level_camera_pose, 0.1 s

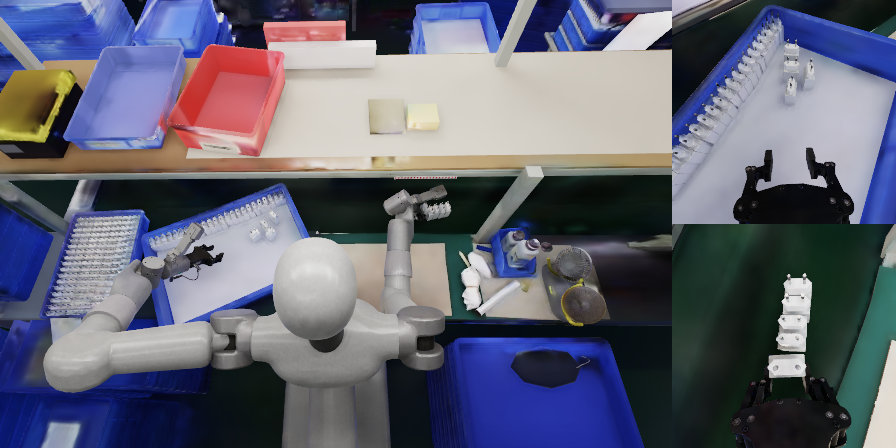R 310 1258 713, 49 81 33, 37 15 -92, 36. L -458 1159 500, 41 71 57, 81 0 -58, 42. Camera 1313, -2 89 46, 100 2 0
R578814428549581533537515408036 L385790375541571557581500442042

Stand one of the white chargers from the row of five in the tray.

R577814427548580535539516409000
